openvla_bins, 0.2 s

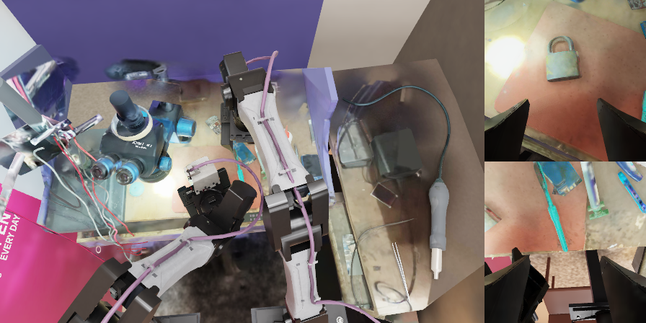R 13 -37 825, 3 24 97, 100 0 -3, 72. L -101 71 862, -40 -53 74, 89 -42 19, 70. Camera 884, -1 -41 -91

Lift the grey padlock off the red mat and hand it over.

127 126 129 125 129 129 212 129 125 138 133 125 126 206
